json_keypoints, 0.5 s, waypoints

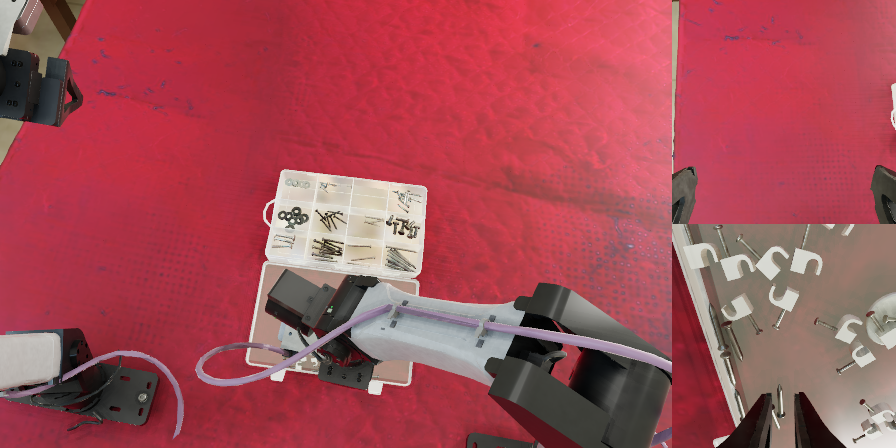R 110 -42 25, 7 -2 -100, 100 -4 7, 11. L 276 354 316, 48 -1 -88, -2 -100 0, 90. Camera -60 -51 840, 41 7 -91, 18 -98 0
{"right": {"points": [102.2, -40.1, 144.4, 94.4, -41.4, 23.7, 125.7, -42.6, 25.8]}, "left": {"points": [218.4, 354.9, 421.8, 274.9, 298.8, 316.6, 277.0, 408.4, 316.3]}}

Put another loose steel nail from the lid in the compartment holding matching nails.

{"right": {"points": [100.0, -39.1, 137.3, 92.4, -40.5, 16.5, 123.6, -41.2, 18.6]}, "left": {"points": [218.3, 354.9, 421.8, 274.9, 298.7, 316.7, 276.9, 408.3, 316.3]}}
